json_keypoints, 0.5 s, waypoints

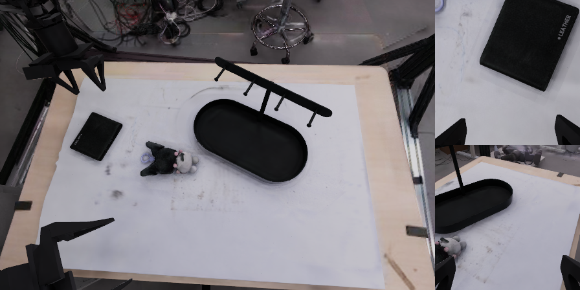R 453 -245 192, 94 -1 -34, -1 -100 -1, 89. L 463 142 95, -8 -45 -89, -88 44 -15, 70. Camera 620 -282 555, 12 31 -94, 89 -44 -3
{"right": {"points": [340.5, -244.6, 232.9, 453.9, -190.8, 192.8, 452.8, -299.8, 191.2]}, "left": {"points": [472.5, 196.5, 201.7, 423.1, 162.3, 88.4, 503.0, 122.2, 101.7]}}

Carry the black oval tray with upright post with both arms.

{"left": {"points": [508.5, 150.3, 180.4, 448.6, 157.8, 67.1, 508.4, 88.7, 67.8]}}
